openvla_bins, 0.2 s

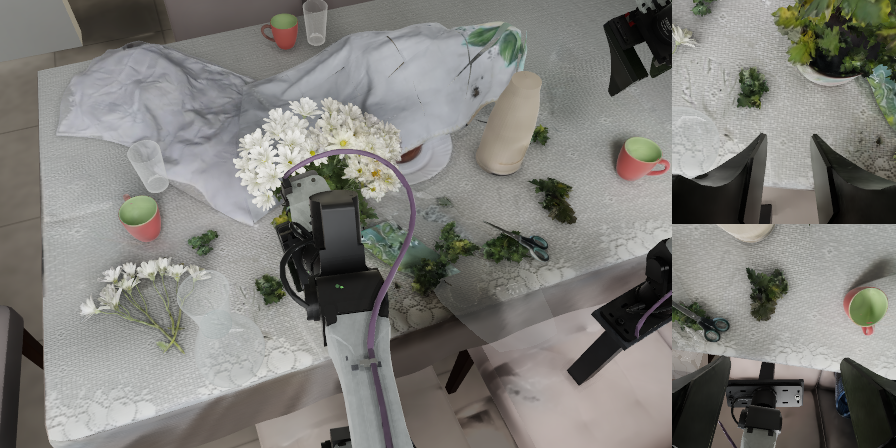R 492 -242 869, -21 19 96, 88 -39 27, 87. L -39 52 803, -32 -24 92, 91 -35 22, 34. Camera 867, 0 -59 -81

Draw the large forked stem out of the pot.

128 128 128 128 128 128 255 135 124 147 144 125 129 97
